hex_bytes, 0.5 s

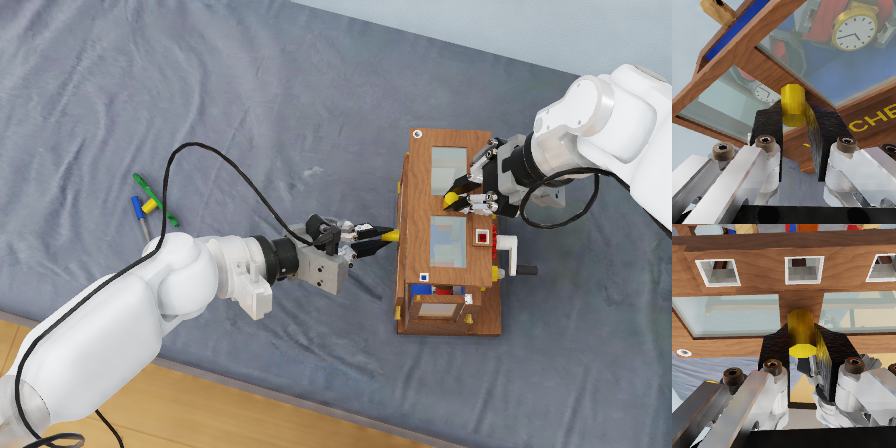R 139 1147 415, -50 87 3, -5 0 -100, 16. L 67 1264 410, 88 36 30, -5 71 -70, 15. Camera 1417, 0 95 32, 100 0 0

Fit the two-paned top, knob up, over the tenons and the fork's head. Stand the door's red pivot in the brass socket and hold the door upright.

8388228957EA7FB7DFFFF8067FA8057FA7FA7FFFFF
